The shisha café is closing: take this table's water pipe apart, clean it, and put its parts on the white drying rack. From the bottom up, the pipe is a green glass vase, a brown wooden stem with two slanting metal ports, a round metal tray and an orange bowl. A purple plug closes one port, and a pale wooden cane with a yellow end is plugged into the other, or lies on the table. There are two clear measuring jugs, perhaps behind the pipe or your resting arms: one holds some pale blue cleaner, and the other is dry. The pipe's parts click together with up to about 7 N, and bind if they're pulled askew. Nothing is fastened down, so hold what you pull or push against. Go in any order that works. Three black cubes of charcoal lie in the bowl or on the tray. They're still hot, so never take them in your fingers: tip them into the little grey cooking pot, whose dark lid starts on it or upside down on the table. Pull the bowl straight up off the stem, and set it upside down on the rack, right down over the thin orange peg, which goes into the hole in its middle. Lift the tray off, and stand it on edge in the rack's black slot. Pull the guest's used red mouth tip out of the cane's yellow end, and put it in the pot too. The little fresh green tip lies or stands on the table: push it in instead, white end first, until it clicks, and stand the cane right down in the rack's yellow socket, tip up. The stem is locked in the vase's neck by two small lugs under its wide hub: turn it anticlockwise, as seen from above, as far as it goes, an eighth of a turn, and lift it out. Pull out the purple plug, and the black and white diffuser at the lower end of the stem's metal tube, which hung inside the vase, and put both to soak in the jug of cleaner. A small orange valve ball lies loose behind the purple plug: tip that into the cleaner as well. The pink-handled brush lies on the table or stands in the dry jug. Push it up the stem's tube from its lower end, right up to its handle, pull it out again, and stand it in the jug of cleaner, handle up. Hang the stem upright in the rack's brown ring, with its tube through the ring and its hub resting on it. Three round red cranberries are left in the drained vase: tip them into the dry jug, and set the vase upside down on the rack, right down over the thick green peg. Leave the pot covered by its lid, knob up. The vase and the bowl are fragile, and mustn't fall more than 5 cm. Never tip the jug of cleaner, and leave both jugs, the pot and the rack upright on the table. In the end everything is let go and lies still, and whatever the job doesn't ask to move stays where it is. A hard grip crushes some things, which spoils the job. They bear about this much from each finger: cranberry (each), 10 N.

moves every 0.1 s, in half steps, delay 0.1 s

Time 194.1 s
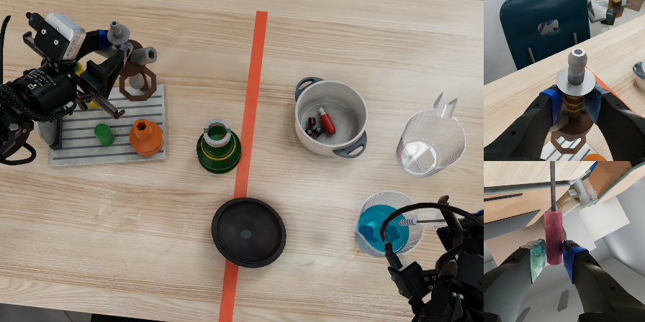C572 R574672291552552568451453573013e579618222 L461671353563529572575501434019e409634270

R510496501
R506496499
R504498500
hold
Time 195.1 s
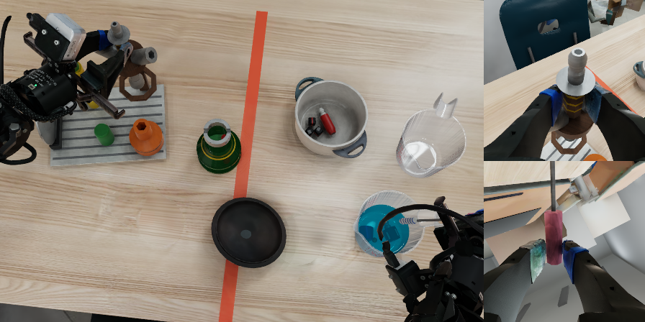C572 R573677292554549568451453573013e576626221 L461672354563529572575501434019e410634271

R478558505e481550508 L500518502
R478556505e481542512 L498520502
R486532504 L498514500
R488526503 L500520498
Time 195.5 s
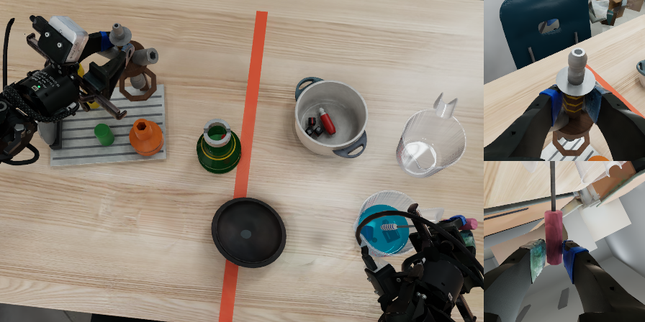C572 R570688292554551567451454574013e572635221 L461674355563528572575501434019e411636272

R489528505 L500528498
R488526503 L500526498
R490518503 L500526498
R491514505e499506512 L500524498
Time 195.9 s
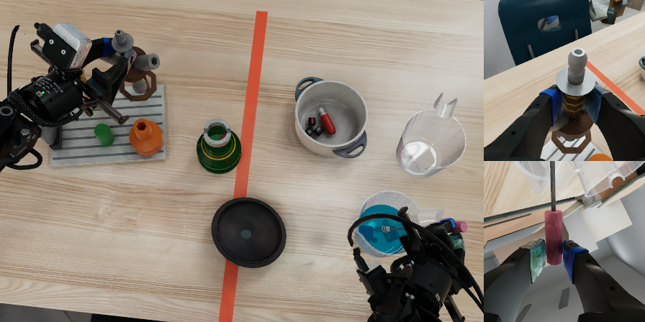C572 R569692293555550567451454574013e571638222 L461679354563528572575501434019e413637272

R490516503e501504512 L500524498
R494508501 L500516498
L500514500
L500516500
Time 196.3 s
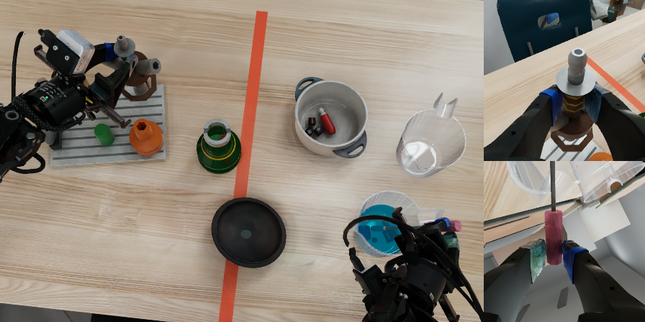C572 R568693293554550568450454574013e570639224 L461681355563528572575501434019e414639273

R496502500 L500518498
R496502500 L498518498
L500518498
Re507494509 L500510498
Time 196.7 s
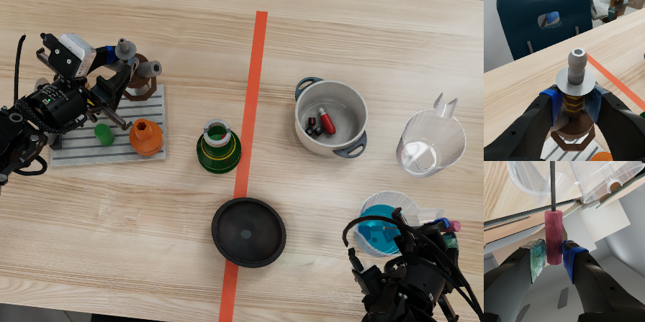C572 R567693293554550568450454574013e570639224 L461684355563528573575501434019e415640273

Re507494509 L500504498
hold
hold
hold
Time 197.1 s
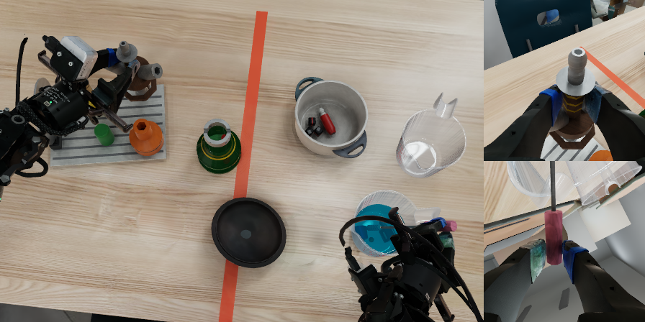C572 R566694294554550568451453573013e571639225 L461685355563528572575501434019e416640273

R502500500500500500531 L500506496
R502498500500500500531 L502510496
R500498500500500500523 L502510498
R500500500500500500505 L502510502
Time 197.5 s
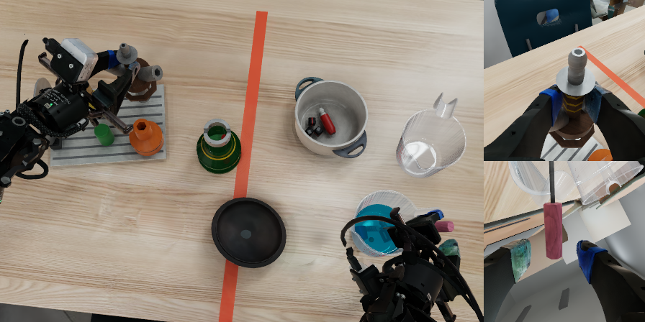C572 R567694293554550568451453573043e571639225 L461686354563528572575501434019e416641273

R488490483 L500510502
R478478464498502500500 L500510502
R463478462497502508500 L500510502
R459478473496502519500 L502512502
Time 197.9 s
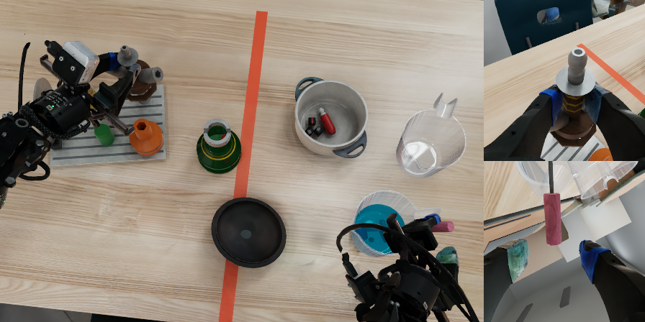C572 R563691289553551567453452574043e572637224 L461688354563528572575501434019e418642274

R461486496497502529500e511486505 L502508500
R468492518500504536500e512488515
R471494528500504538506
R471498524498504538506
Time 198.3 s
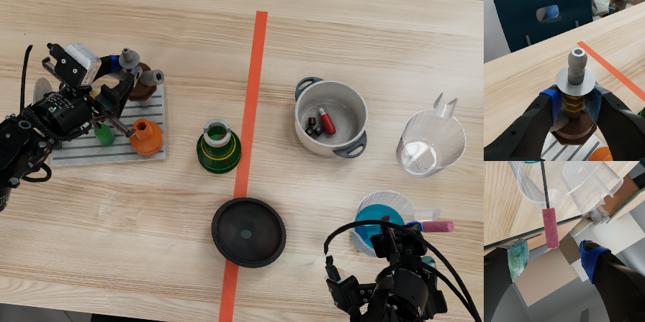C572 R555690289541566563467446577046e573635224 L461689354563529572575501434019e418642274

R472496523498504536506
R470498522498504536500
R471498524498506536500
R471502524498506536500
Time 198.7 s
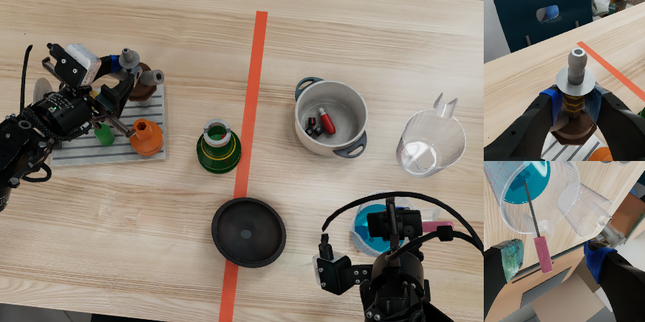C572 R549691293523577560485442580051e574634225 L461689354563529572575501434019e418642274

R469502524498506536506
R468504522496506537506e504498516
R467502526496506537506e502502518
R465504526496506537500
